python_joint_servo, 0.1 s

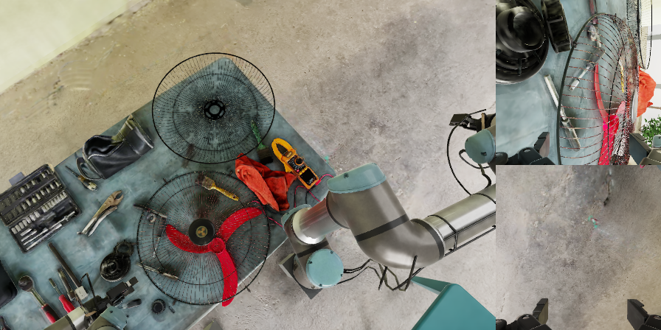R joints -16 -80 89 -109 -72 -40, 42 -919 307, 25 -25 -93, 89 45 12, 88. L joints 98 -78 136 -134 -147 195, 364 242 92, -2 -85 -53, 3 -53 85, 88. Camera 173 -110 1289, 22 -18 -96, -64 -77 0
right.servo_j([-0.278, -1.402, 1.552, -1.905, -1.252, -0.694])
right.gripper.move(0.088)
left.servo_j([1.713, -1.357, 2.381, -2.341, -2.559, 3.399])
left.gripper.move(0.088)

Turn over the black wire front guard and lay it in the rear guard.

left.servo_j([1.748, -1.291, 2.414, -2.382, -2.644, 3.497])
